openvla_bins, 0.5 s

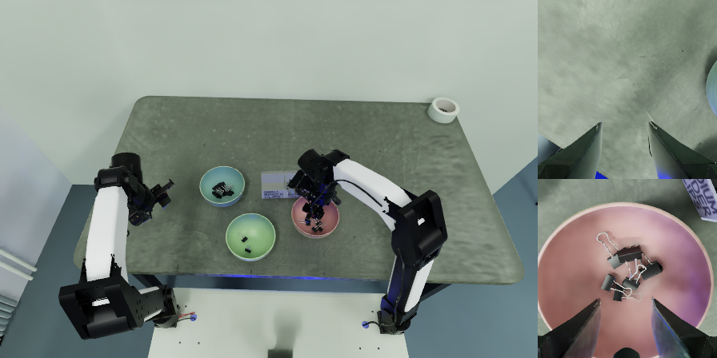R 146 98 943, -1 56 83, 53 -70 48, 37. L -310 90 854, 0 35 94, 76 -61 23, 35. Camera 922, 1 -56 -83

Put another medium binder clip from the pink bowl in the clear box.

127 119 124 129 111 105 116 128 128 128 128 128 128 99
